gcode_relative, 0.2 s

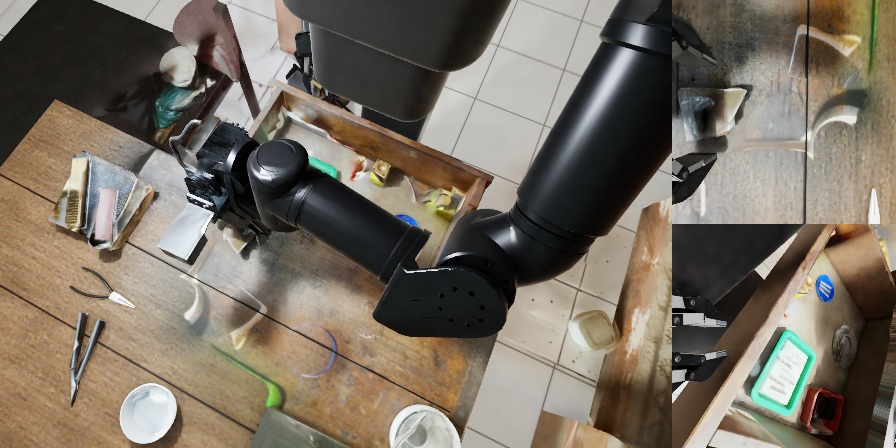R -151 -177 -70, 56 37 -74, 55 -84 0, 26. L 236 -140 27, 18 0 -98, 0 -100 0, 87. Camera 340 100 691, -27 -13 -96, -43 90 0

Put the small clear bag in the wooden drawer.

T1 G91 G1 X0.0 Y0.0 Z0.0 A0.0 B0.0 C0.0 S27.0
T2 G91 G1 X-0.6 Y0.1 Z-6.9 A-0.2 B0.0 C0.7 S85.8
